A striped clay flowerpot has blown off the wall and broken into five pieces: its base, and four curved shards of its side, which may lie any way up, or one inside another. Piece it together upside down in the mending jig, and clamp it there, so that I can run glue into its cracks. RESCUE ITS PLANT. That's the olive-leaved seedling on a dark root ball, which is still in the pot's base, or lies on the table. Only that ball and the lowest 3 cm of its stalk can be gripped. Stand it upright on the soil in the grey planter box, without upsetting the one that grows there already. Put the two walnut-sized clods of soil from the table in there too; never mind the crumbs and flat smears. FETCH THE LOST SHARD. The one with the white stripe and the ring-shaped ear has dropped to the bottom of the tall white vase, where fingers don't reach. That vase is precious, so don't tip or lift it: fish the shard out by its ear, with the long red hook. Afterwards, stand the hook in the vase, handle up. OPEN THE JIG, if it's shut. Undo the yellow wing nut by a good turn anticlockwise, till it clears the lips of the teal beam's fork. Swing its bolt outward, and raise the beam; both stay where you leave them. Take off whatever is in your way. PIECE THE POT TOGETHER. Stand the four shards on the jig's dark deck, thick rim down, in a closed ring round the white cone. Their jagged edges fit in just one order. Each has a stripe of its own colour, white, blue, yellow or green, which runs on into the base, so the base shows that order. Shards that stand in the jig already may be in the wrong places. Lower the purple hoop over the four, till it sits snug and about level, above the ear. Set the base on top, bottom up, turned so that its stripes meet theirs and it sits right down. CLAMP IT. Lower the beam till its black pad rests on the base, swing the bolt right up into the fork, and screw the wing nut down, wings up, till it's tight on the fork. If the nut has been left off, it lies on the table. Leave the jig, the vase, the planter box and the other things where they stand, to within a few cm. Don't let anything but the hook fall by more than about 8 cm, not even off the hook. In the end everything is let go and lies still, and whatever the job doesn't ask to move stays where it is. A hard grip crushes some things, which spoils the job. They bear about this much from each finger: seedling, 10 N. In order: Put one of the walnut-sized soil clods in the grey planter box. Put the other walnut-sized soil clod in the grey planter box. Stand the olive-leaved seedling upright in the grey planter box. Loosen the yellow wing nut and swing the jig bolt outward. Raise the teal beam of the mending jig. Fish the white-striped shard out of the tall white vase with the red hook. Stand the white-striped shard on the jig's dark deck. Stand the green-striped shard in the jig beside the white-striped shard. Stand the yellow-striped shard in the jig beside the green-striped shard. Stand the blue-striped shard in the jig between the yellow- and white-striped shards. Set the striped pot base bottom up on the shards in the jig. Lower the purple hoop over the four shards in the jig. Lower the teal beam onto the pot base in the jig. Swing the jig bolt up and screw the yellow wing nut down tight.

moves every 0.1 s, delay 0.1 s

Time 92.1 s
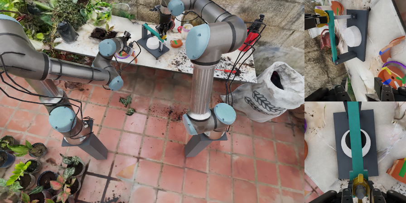C561 R520699488496600498573504568029 L462690465519556581454578457052

R502499500504390501490
R502499500504388501490
R502499500504386501490
R502499500504384501490
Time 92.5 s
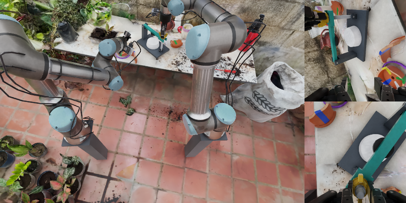C561 R520699488496600499511502599029 L462690465519556581454578457052

R502499500504383501490
R502499500504381502490
R502499500504379502490
R502499500504377502490
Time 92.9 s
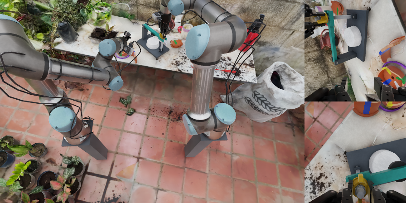C561 R520699488496600498444499583029 L462690465519556581454578457052

R501499500504375502490
R501499500505373502490
R501499500505371502490
R501499500505370502490
